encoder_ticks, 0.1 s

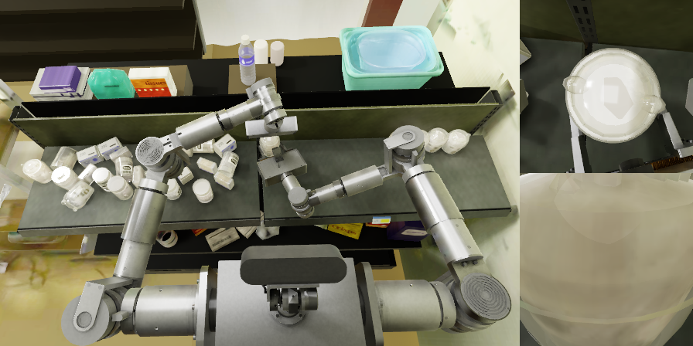R joints -8 97 -19 -94 1 81 105, 564 14 92, 91 33 -24, 34 -94 0, 70. L joints -13 103 -5 -56 107 -92 107, 560 19 182, 45 4 -89, 9 -100 0, 80. Camera -47 39 1086, 45 1 -89, -2 -100 -2
1952,3152,1837,980,2065,2964,3241,70,1902,3217,1986,1412,3261,1006,3269,80

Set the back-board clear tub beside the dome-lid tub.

1915,3145,1838,981,2039,3000,3241,64,1884,3190,1966,1373,3249,981,3257,80
